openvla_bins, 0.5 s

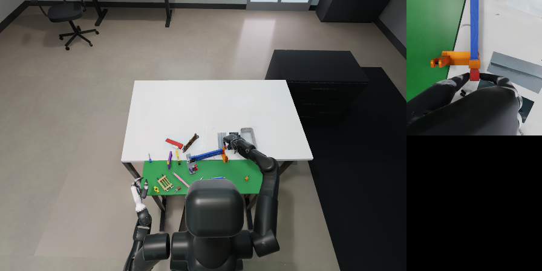R 149 78 1361, -12 60 79, -30 -78 54, 13, tips 3 95 165, 2 130 184, -10 96 122, -27 101 119, -48 106 117. L -329 241 1137, 49 -82 30, -83 -54 -12, 14, tips -4 106 162, -3 142 170, 7 110 114, 24 113 115, 42 111 114. Camera 1249, 1 -56 -83

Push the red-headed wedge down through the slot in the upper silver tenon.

128 130 129 127 129 128 75 128 126 129 128 131 129 128 128 128 128 128 128 128 128 128 128 128 128 128 128 128 54 128 128 128 128 128 128 128 128 128 128 128 128 128 128 128
